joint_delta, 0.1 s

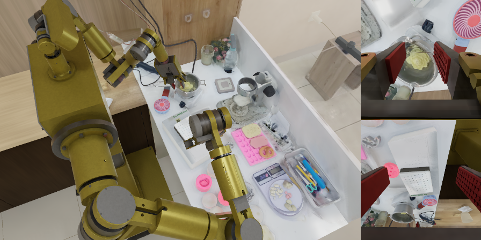R joints -31 65 -161 119 68 -89 -3, 371 -168 218, 0 31 -95, -100 0 0, 82. L joints -113 -109 150 -115 7 135 59, 414 167 176, 31 1 -95, -86 44 -27, 38. Camera 103 -609 1178, 21 50 -84, 92 -38 0

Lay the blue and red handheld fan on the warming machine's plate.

R500500500500500500500501 L517497544472508532484502
